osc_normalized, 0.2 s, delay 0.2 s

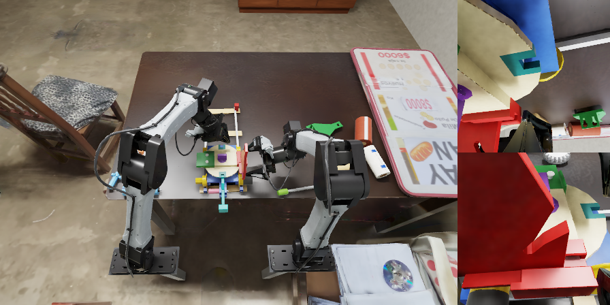R 307 -89 97, -2 92 -40, 100 2 0, 97. L 376 -13 129, -11 -55 -83, 98 -22 1, 0. Camera -98 -2 843, 51 -2 -86, -2 -100 2

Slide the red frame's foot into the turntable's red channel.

[0.003, 0.004, 0.008, 0.008, -0.007, 0.000, -0.92, -0.003, 0.000, 0.000, 0.000, 0.000, 0.000, 1.00]
